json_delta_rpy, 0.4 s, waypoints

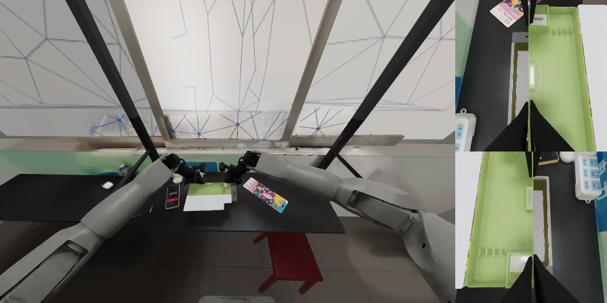R 593 71 156, -3 59 -81, 100 4 -1, 3. L 587 207 155, 2 -60 -80, -100 -3 -1, 2. Base. Camera 154 60 746, 77 1 -64, 1 -100 0

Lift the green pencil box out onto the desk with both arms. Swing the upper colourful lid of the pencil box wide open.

{"right": {"position": {"x": -25.1, "y": -2.5, "z": -42.9}, "rotation": {"roll": 0.1, "pitch": 0.4, "yaw": 0.0}, "grip": 0.00}, "left": {"position": {"x": -25.1, "y": -2.6, "z": -42.4}, "rotation": {"roll": 0.2, "pitch": 0.5, "yaw": 0.0}, "grip": 0.00}, "base": {"forward": -0.2, "left": 0.0, "turn_left": 0.0}}
